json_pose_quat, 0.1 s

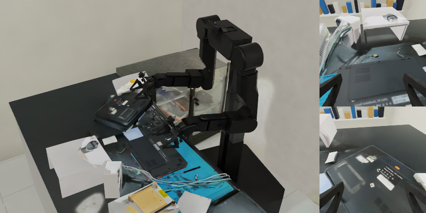R 449 -235 140, 93 -1 -36, 0 -100 2, 99. L 448 224 139, 93 -1 -36, -1 -100 0, 99. Camera 915 1483 1259, -28 -78 -56, -94 34 0
{"right": {"position": [0.449, -0.235, 0.140], "rotation": [0.007, 0.825, 0.003, 0.565], "gripper": 0.099}, "left": {"position": [0.448, 0.224, 0.139], "rotation": [0.003, 0.825, -0.005, 0.565], "gripper": 0.099}}

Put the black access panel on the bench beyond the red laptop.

{"left": {"position": [0.450, 0.220, 0.137], "rotation": [0.004, 0.838, -0.043, 0.543]}}
